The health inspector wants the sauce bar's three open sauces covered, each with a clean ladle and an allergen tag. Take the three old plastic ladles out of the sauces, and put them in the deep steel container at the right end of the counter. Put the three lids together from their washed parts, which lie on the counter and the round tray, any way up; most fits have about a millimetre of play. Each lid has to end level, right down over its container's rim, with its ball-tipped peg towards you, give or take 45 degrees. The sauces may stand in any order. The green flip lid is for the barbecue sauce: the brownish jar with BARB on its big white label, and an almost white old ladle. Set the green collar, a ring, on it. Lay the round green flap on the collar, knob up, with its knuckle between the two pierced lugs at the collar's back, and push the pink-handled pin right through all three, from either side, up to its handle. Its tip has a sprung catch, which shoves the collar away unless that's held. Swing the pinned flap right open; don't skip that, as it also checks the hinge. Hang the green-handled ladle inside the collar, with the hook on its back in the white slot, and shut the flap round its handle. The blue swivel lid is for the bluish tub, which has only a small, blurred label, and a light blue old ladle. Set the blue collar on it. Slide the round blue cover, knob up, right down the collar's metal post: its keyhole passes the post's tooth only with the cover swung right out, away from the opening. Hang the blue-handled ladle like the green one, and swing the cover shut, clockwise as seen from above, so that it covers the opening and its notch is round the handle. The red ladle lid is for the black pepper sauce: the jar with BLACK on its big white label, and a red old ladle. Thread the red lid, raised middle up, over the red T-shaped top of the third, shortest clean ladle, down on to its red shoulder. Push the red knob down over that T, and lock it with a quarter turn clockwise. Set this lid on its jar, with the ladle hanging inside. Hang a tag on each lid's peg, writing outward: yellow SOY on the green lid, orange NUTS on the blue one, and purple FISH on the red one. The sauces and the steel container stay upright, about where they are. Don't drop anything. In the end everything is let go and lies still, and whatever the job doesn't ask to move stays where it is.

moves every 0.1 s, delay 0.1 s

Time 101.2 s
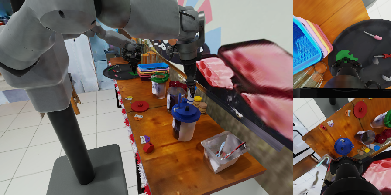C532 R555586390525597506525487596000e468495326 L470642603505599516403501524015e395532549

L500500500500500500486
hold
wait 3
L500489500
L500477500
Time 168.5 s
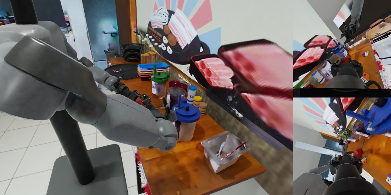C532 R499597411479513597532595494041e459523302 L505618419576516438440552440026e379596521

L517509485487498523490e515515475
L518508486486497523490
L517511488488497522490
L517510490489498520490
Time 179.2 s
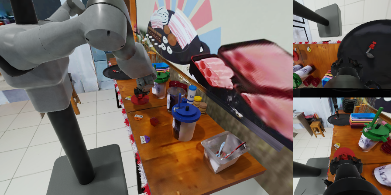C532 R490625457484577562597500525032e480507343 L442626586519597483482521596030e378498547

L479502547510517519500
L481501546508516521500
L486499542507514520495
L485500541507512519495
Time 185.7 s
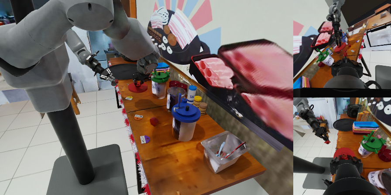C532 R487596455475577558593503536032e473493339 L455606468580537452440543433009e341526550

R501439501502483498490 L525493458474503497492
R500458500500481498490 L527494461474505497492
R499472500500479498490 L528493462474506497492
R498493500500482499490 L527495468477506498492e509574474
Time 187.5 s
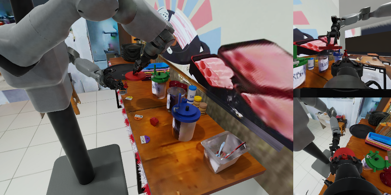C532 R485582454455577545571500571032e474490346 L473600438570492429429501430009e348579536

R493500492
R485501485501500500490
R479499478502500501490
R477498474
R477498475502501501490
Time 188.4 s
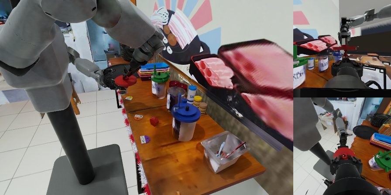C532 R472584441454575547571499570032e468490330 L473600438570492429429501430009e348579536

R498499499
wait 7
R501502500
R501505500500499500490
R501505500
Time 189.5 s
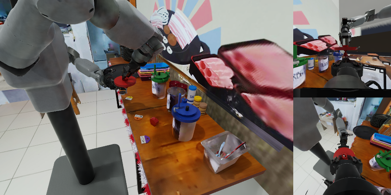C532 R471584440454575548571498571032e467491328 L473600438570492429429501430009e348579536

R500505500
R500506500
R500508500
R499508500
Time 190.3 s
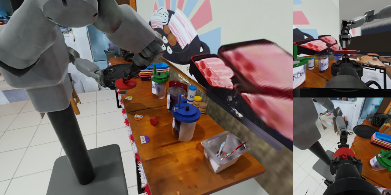C532 R471589440454575548571499571032e469492329 L473601438570492429429501429010e348579536

R499508500
R499508500
R499507500
R499508500
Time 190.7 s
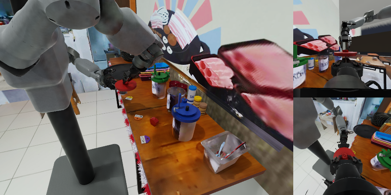C532 R471591440454575548571499571032e469493330 L473601438570492429429501430010e348579536

R500508500
R500507500
R500506501
R500506501
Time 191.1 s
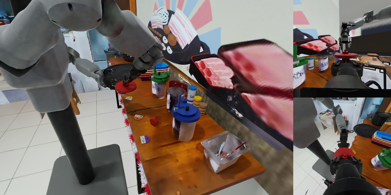C532 R471593440453575548571499571032e470494330 L473600438570492429429501430010e348579536

R500506501
R499505500
R500500500
hold
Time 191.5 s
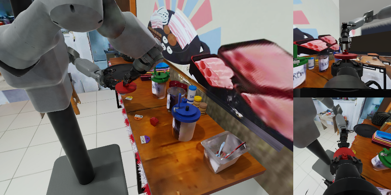C532 R471594440453574548570499571032e470494331 L473601438570493429429501430010e348579536

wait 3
R500501500500500500514
R500501500500500500514
R500501500500500500513
R500501500500500500505 L501503502
L501503502
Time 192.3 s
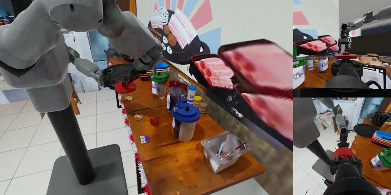C532 R471594440453574548571499571045e470494331 L473600438570492429429501430010e348579536

L501502501
L501502501
R504490495 L501502501
R508479491 L500502501
R515470489 L500502501
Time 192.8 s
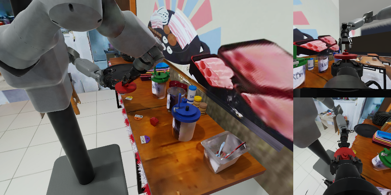C532 R472591438453575547570500571045e469494329 L473600438570492429429501430010e348579536

R517468488502501500500 L500502501
R522480489507504502500 L500502501
R526493490511507503500 L500502501
R530513487515512507500 L500502501
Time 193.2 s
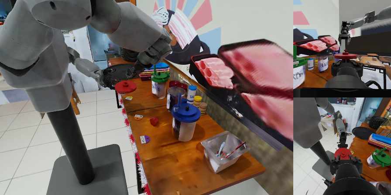C532 R479583435453571553572496569045e467495324 L473600438570492429429501430010e348579536

R533525486519515510500
R531534481518520512506
R528535480517522511506
R522533479515523510507
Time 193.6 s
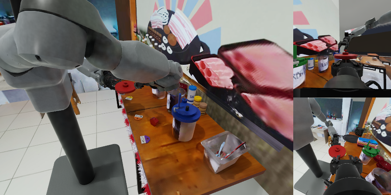C532 R493592430463545581588489546049e464511311 L473600438570492429429501430010e348579536

R519534478513524510500
R514533478511526509505e475534469
R511534478509527509500e472531471
R507530477507527508500
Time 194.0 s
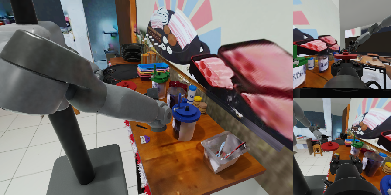C532 R501605422492528596599494510055e456524301 L473600438570492429429501430010e348579536

R506531477505527507500
R502531477503527506505
R498533476501527506505
R494532476499527505506e478512486
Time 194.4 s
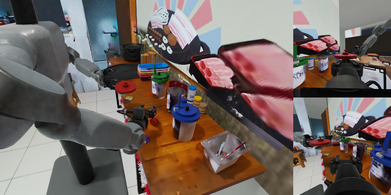C532 R506615414525524594597500474058e448529294 L473600438570492429429501430010e348579536

R491533476497527505500e484512490
R486530477496525504500
R482529479495521503500
R483522485496515503500
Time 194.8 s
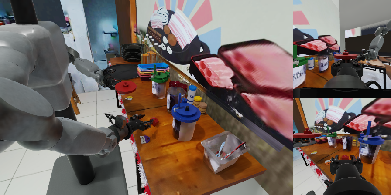C532 R505629402561530573576500436062e444534291 L473600438570492429429501430010e348579536

R485517492497510503500
R491508498498504502500
R493504502e498503499
hold
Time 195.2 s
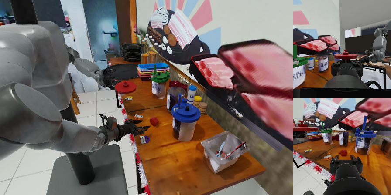C532 R501633400566534567571500429062e446536292 L473600438570492429429501430010e348579536

hold
hold
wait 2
R508503508
R517507515501501500500
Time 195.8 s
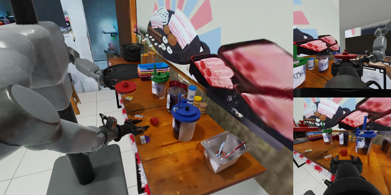C532 R502633401566535566571500429062e447537294 L473600438570492429429501430010e348579536

R523509522
R523510525
R519508522e515515515
R515507517e508515510
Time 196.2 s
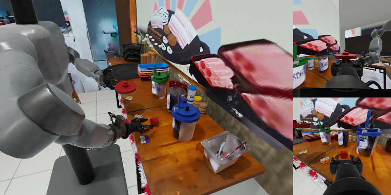C532 R511636409567534566570501429062e455541300 L473600438570492429429501430010e348579536

R511508511
R509506510
R505503507500500500460
R502501503500501500460
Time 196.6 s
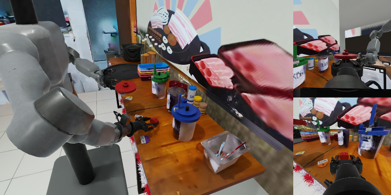C532 R514638413567534566570501429052e457544303 L473600438570492429429501430010e348579536

R501501500500501500460
R500501500500500500460
R500501500500500500460
R500501500500500500460
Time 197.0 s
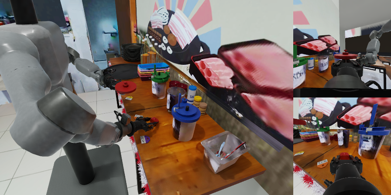C532 R514638413567534566570501428048e457544303 L473600438570492429429501430010e348578536

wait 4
R500490500 L504501511500492500491
R500478500 L508501522500485500491
R500463502500499500490 L508500529499479499491
R501455503501498499490 L511499535499475499491
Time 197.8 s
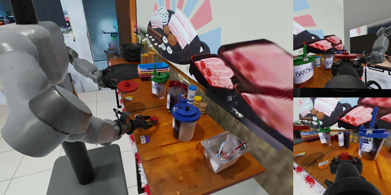C532 R513633413566536566571500429048e454541299 L476602447583492445445502416010e343579534

R497446513502491499490 L510501535498474500491
R493443521501484499490 L510499536498474499491e481521475
R493437526502480498490 L509500533498476499491e483525471
R492437529502478498490 L510500532498477499491
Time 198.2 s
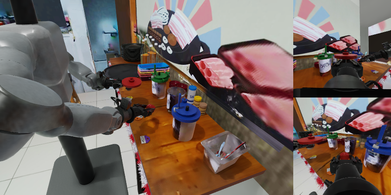C532 R508617421552536578583502444048e447534293 L480603461597491476476501403010e337583528

R491439532502477497490 L508499524499483499491
R490440534502476497490 L506500518499487499491
R489446534501475498490 L503500510500493500491
R489450536501475497490 L501500502
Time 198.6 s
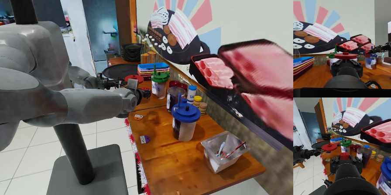C532 R499594435516535592598503482048e447528293 L483603471600491500500500400010e335591520

R488459537501474497490 L500498501
R485466538501474498490 L500497500
R485476539500474499490 L500497500
R483481540500473499490 L501498500
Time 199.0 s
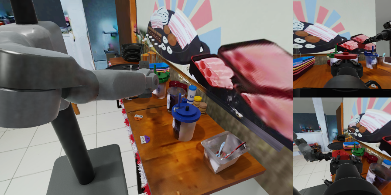C532 R492581449481534592598502519048e461525306 L483603471600491500500500400010e335591519

R483488540500473498490e546497558
R482493540501473499490e542502564
R482497539500474500490
R484499538500476499490
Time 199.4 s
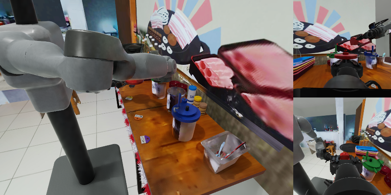C532 R485578462448534578583501555048e476524327 L483603471600491500500500400010e335591519

R487500531501482499490
R489505524500487500490
R494509513500493500490
R498511507
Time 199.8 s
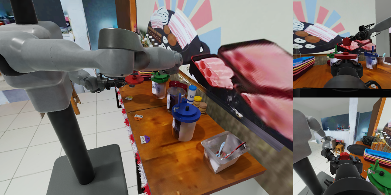C532 R481579471434535567571501570048e483525345 L483603471600491500500500400010e335591519

R500507501
R500502500
hold
hold
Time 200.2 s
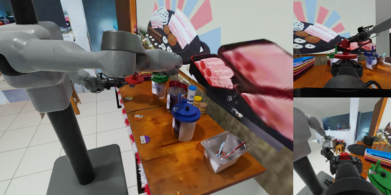C532 R480582472434535566571500571048e484527348 L483603471600491500500500400010e335591519

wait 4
R501501501501499502490
R502504501502499504490
R502505502502500503490
R500506501
R500504501
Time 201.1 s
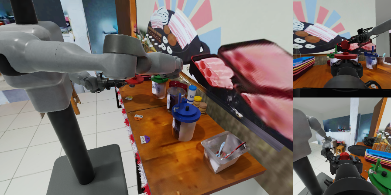C532 R481583472432531566570501571048e484529349 L483603471600491500500500400010e335591519

R500506501
R500507500
R500508500
R500508500
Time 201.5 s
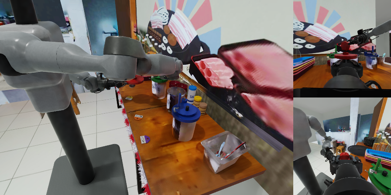C532 R481585472432531567570501571048e484530350 L483603471600491500500500400010e335591519

R500508500
R499508500
R499508499e501498504
R499508499e501498504
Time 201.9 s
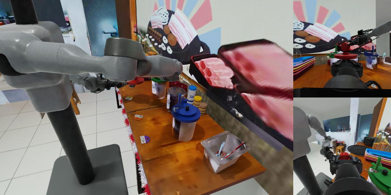C532 R481586472432530567570500571048e484531350 L483603471600491500500500400010e335591519

R499509499 L499498499
R500505500
R500503500
R500503500
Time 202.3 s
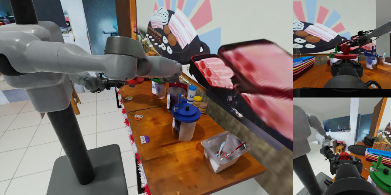C532 R481588472432531566570501571048e484530349 L483603471600491500500500400010e335591519

R500503499
R500503499
R500503500
R500503500
R500503499
R500503499
R501503500499506501490
R501503500499512501490
R500503498499515500490 L500500498
R500503497499516500490 L500499497
R499502496499517500490 L500499497
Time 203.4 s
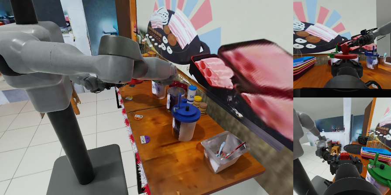C532 R481588473446531579583501556048e481528339 L483603472600491501501500400009e335591519

R499502496499517501490 L500499496
R500502496499517501490 L500499496
R500502496499517500490 L500499497
R499502496499517500490 L500499497
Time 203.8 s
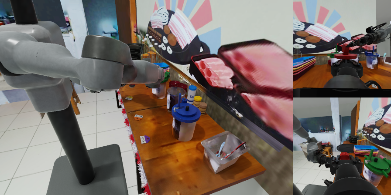C532 R481588474465531588593502537048e477527328 L483603472600491501501500400009e335591519

R499502497499516501490 L500499497
R499502497499516501490 L500499497
R499503497499517501490 L500499497
R499503497499517500490 L500499498
